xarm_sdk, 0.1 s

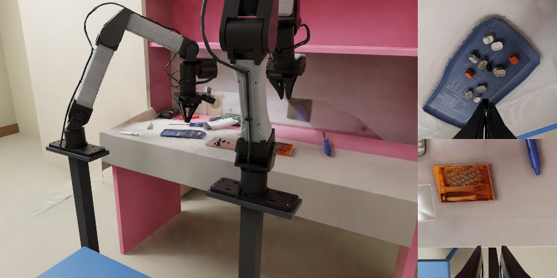R 247 -291 197, 32 -1 -95, 0 -100 1, 18. L 298 77 65, -1 2 -100, -50 -87 -2, 5. Camera -660 -584 373, 81 49 -31, 51 -86 0
right.set_servo_cartesian([247.3, -290.5, 197.3, 179.4, -18.9, 0.4])
right.set_gripper_position(152)
left.set_servo_cartesian([297.7, 77.3, 65.3, -179.1, 1.2, -29.8])
left.set_gripper_position(39)

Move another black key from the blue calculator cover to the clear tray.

right.set_servo_cartesian([247.1, -290.5, 197.0, 179.4, -18.8, 0.4])
right.set_gripper_position(144)
left.set_servo_cartesian([301.5, 69.7, 105.6, -178.5, -2.3, -29.4])
left.set_gripper_position(0)
